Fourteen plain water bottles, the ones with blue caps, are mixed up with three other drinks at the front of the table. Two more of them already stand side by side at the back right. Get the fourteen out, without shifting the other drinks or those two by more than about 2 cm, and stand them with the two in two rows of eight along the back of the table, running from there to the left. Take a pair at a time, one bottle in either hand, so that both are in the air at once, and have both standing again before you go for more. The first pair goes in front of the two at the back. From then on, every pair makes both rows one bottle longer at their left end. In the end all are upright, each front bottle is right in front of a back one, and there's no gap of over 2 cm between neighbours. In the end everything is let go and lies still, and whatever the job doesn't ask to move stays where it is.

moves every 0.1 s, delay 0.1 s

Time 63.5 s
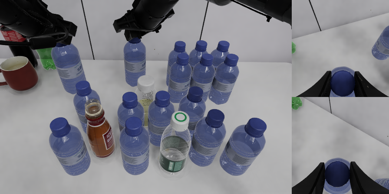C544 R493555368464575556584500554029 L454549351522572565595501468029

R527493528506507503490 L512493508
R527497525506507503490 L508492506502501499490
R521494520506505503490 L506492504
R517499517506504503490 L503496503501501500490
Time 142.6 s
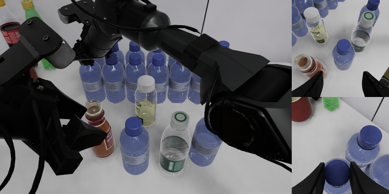C544 R460569361452572551572499569029 L480553294551574543564500423052

R502502502 L496502500
R502502502 L496502500
R502502502 L496502500
R502502502 L496502500
R502502502 L496502500
R502502502 L497501500
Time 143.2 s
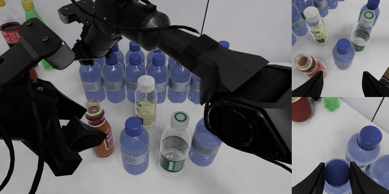C544 R460569361452572551572499569029 L479554294551575543564500423052

R502502502 L498500500
R502502502
R502502501
R502502501
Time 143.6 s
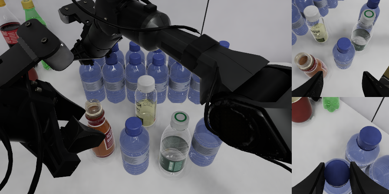C544 R460569361452571551572500569029 L479554294551575543564500423052

R502502501
R502502501
R501497500500500499525
R500493500500500500525
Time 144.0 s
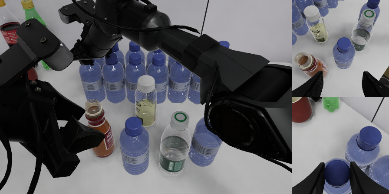C544 R460569361452571551572500569032 L479554294551575543564500423052

R504487495500500500518 L501500502
R508481489 L504500503
R513473482501500500500 L506500504
R516463477503500502500 L508500505500501499500
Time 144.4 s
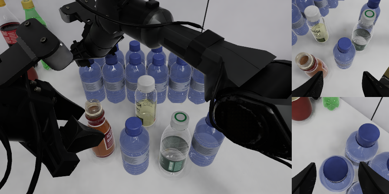C544 R462567360452572550572500569052 L479554294551575543564500423052

R513466481503500503500 L508500506
R518470480503500503500 L509499507
R523475477503500502500 L511497507
R527477472503500502500 L513496507
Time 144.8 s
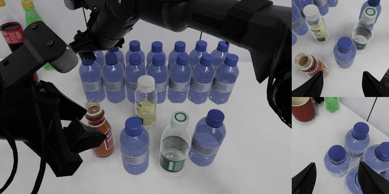C544 R468559353451570552572500569052 L479555294550576542563501422052

R520479479503500502500 L511496506
R522482480503501503500 L511497507
R527485478503502502500 L512497507
R533486475503502502500 L513497508
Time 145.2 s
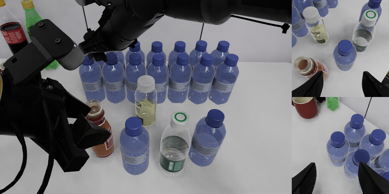C544 R475554345450568553573500569052 L481555296550576542563501422052

R526486481503501502500 L512496507
R527487481504502503500 L513496507
R530489479503502503500 L514496507
R534490475503502503500 L515496508500501498500
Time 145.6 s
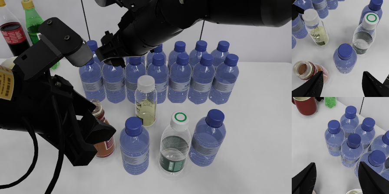C544 R485551338450566556574500567052 L482555297550576542563501423052

R526490481503502502500 L513497506
R527491481503502502500 L513497506
R530492479503503502500 L513498506
R535493476503503502500 L514497507
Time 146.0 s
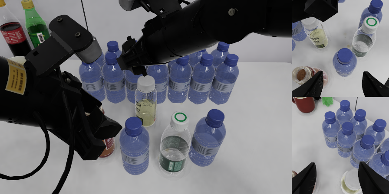C544 R495549331450563559576500565052 L484555299550576542563501422052

R527493481503502502500 L513497506
R527494481503502502500 L513497506501500497500
R530495479503503502500 L513498506501501497500
R535496476503504502500 L514498506501501497500
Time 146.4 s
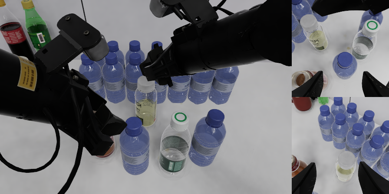C544 R505548324450561562578500563052 L486555300550576542563501422052

R527496481503503502500 L513497505
R528497482503504502500 L512498505
R531499480503504502500 L513499505
R536500477503505502500 L513500505
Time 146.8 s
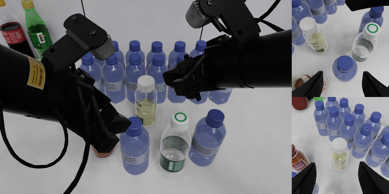C544 R515548317452558566581500559052 L488556301550576542563501422052

R526500483503504501500 L512499504
R525502484503504502500 L512499504
R526504485503505502500 L512499504
R526506485503505501500 L512500504
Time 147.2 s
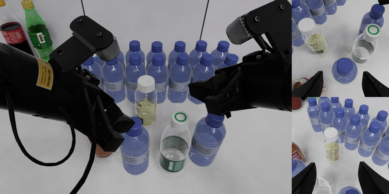C544 R525548311454555570584500555052 L489556302550576542562501422052

R517503490502503501500 L511499503
R512506495502503501500 L510499503
R510509498502502501500 L510499503
R509511498502502501500 L510499503
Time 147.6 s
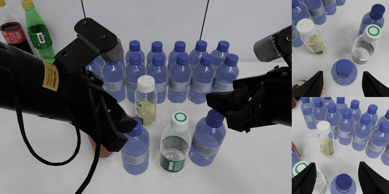C544 R531551308457553573586500551052 L490557302551576542562501422052

R507509498 L509499503
R505504498 L509499503
R502503500501501500500 L509499503
R500504501 L509499503
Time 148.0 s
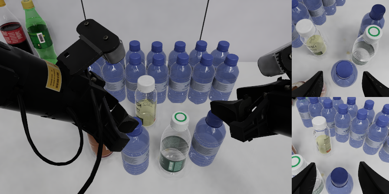C544 R533554308458552575587500549052 L490558303551575542562501422052

R499506502 L509500503
R499509502 L509500503
R499510502 L508499503
R499507501 L508499502
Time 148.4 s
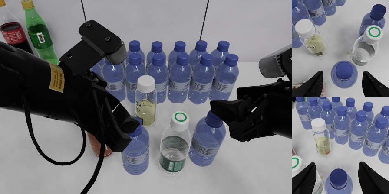C544 R533555308458550576587500549052 L491558303551575542562501422052

R499505501 L507499502
R500504500 L507499502
R500503500 L507499502
R500503499 L507499501
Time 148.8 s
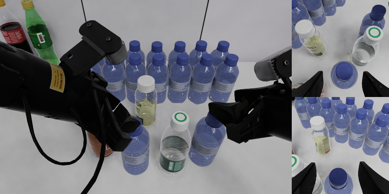C544 R533556309458550576587500549052 L491558303551575542562501422052

R499503499 L507499501
R499503499 L507499502
R499503499 L507499501
R499503499 L507499502
R500503499 L507499502
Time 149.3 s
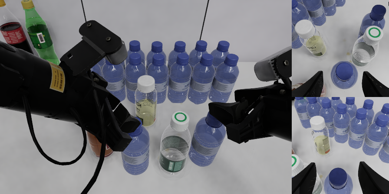C544 R533556309458550576587500549052 L491558303551575542562501422052

R499503499 L507499501
R499503499 L507499501
R499503499 L507499502
R498509502 L510505504
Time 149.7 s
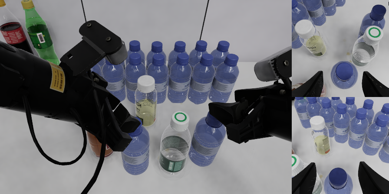C544 R533556309458550576587500549052 L491558303551575542562501422052

R497516504 L512511506
R496519505 L513515506
R497518505501500500500 L512516505
R497516503 L510516503
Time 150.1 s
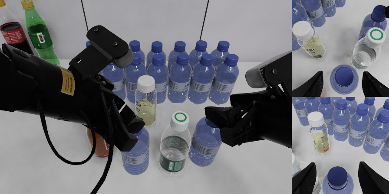C544 R533561310459551575588499548052 L493561305552575542562501422052

R497511503 L508514502
R497508502 L507511502500500498500
R498508501 L506510501
R498509500 L506510501
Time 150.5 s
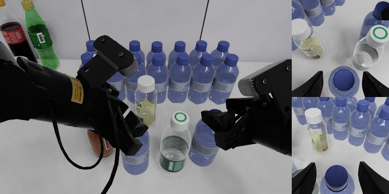C544 R532564311459550576588499548052 L494565306552574542562501422052

R498510500 L506511501
R498509500 L506511501
R498506500 L505509501
R498504499 L505506501
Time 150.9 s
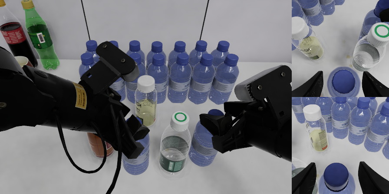C544 R532567312459550576588499548052 L495567306552574542562501421052

R499503499 L504504500
R499503499 L504503500
R499502499 L504503500
R499502499 L504503500
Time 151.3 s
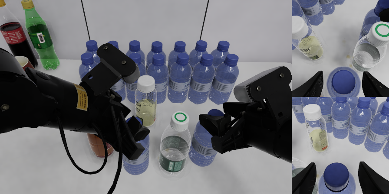C544 R532567312459550576588499548052 L495567306552574542562501421052

R499502499 L504503500
R499502499 L504503500
R499502499 L504503500
R499502499 L503503500
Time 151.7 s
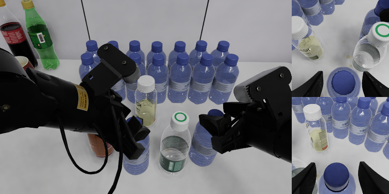C544 R532567312459550576588499548052 L495568306552574542562501421052

R499502499 L503502499
R499502499 L502501499
R499502499
R499502499
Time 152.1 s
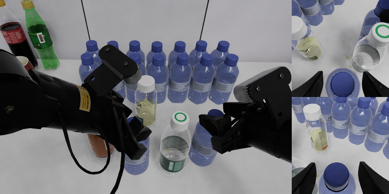C544 R532567312459550576588499548052 L496568306553574542562501422052

R499501499
R499501499499499500460 L501501499500500500460
R499501499499499500460 L501500500500500500460
R499501499499500500472 L500500500500500500471
R500501499499500500482 L500500500500500500482
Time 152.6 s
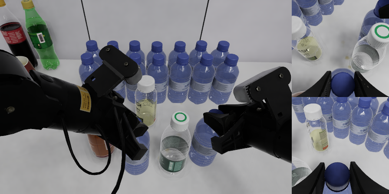C544 R532567312458550576587499549029 L496568306553574542562500422029

R499501499499500500482 L500500500500500500482
R499501499499500500482 L500500500500500500482
hold
hold
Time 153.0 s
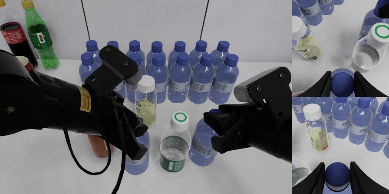C544 R532567312458550576588500548029 L496568306553574542562500422029

R498496501501499500490 L501495502501500499490
R497491503502500501490 L503490503502500498490
R497480504503500502490 L503480503502500497490
R497469505504499502490 L502469502503500496490
R496467505505499502490 L494460495503500497490
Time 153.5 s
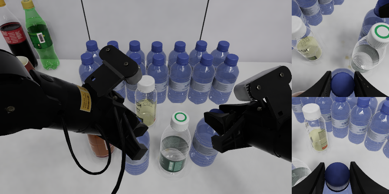C544 R532567312459551576588500548029 L496568306553574542562500422029

R496465506506499503490 L487451489503500496490
R496467506507500503490 L487449488504500496490
R496470506506500504490 L481453487504500495490
R496472506507500503490 L475458486504499496490
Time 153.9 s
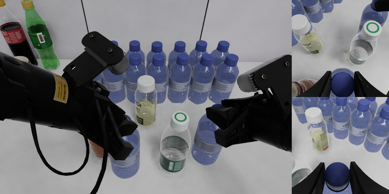C544 R532563311459552575588500548029 L491560301552576540562499422029

R496473506507500503490 L469462485505498496490
R496474506507499503490 L476471489504498497490
R495474506507499504490 L471476495503495497490
R495473506506499504490 L465477501503492497490
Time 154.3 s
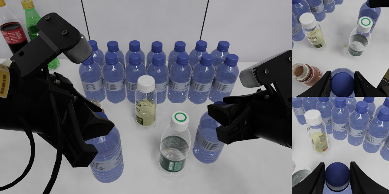C544 R532562312460552575588500548029 L483553295552575541563499422029

R496473506507499504490 L458477502504489497490
R496473506507500503490 L458478509504487497490
R496474506507500503490 L459480516504484497490
R496474506507500503490 L462481520504484497490
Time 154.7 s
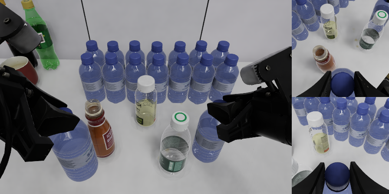C544 R532561311459552575588500548029 L470550296547575547571499430029

R496474506507500504490 L466482527504484498490
R496474506507500504490 L468483532505483498490
R496475505507500504490 L472483535505484498490
R496475505507499503490 L476482540505485498490
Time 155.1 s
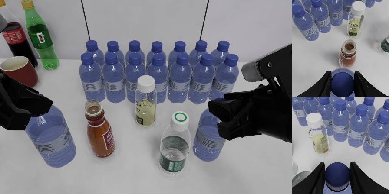C544 R532560312459552575588500548029 L458549303537575554583499445029

R496476505507499503490 L479481545506486498490
R496476506507499503490 L480480548507486497490
R496476506507500504490 L487479538508490497490
R496476506507500504490 L488480539508491498490
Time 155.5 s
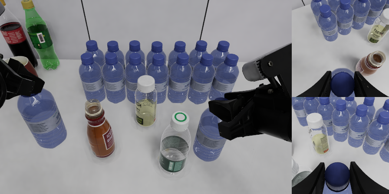C544 R532559311459552575588500548029 L450550315527576559591500458029

R496476506507500504490 L488480543507491498490
R496475506507500503490 L486481550507490498490
R496476506507500504490 L489480541508493498490
R496474506507500504490 L490480541508494498490
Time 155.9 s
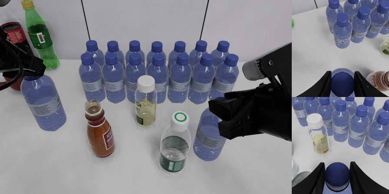C544 R532559311459552575588500548029 L447550326521576561594500467029

R496473506508500504490 L490480544508494498490
R495472507508499504490 L489480550508493498490
R495473507508499504490 L492480540508495498490
R495473506508500504490 L493480540508495498490
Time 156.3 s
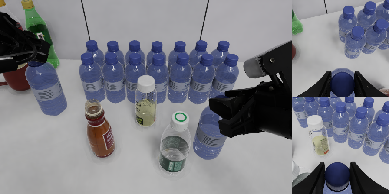C544 R532558312459552575588500548029 L443551337517576563596500474029

R496473506508500504490 L493481544507495499490
R496472506508500504490 L492482550508495499490
R495473506508500504490 L493481540508496499490
R495473506508500504490 L493482540508496499490
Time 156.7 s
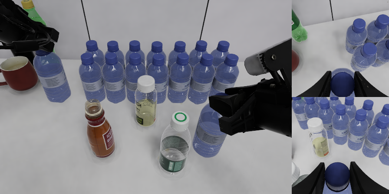C544 R532557312459551576588500548029 L442553349515576563597500478029

R495473506508499504490 L494483544508497499490
R495472506509499505490 L494484550508496499490
R495472506509499505490 L494482539507497499490
R495471506509499505490 L497485538507498499490
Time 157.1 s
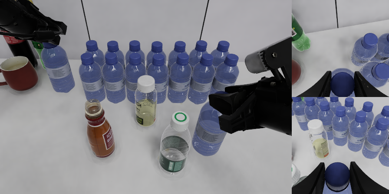C544 R532556312459550576588500548029 L441555361513576564598500481029

R495470507509499505490 L501488539507499499490
R496470507509500505490 L503490540507499499490
R496472507509500504490 L507495536507500499490
R496475506508500504490 L510497530507501499490
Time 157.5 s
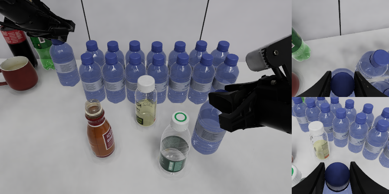C544 R532555312458549576588500548029 L441560372512576564598500482029

R496476505508500504490 L511495526507502499490
R497479505507500503490 L510493520507502499490
R497481504506500503490 L507489514508501499490
R497482504506500503490 L505487511508501499490
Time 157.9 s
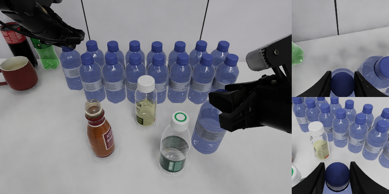C544 R532555313458549576588500548029 L444568377512577563598500481029

R497483504505500503490 L504487509507500499490
R497483504505500503490 L502487508506500499490
R497485503505499502490 L501490505504500500490
R497486503505499502490 L501493504503500500490
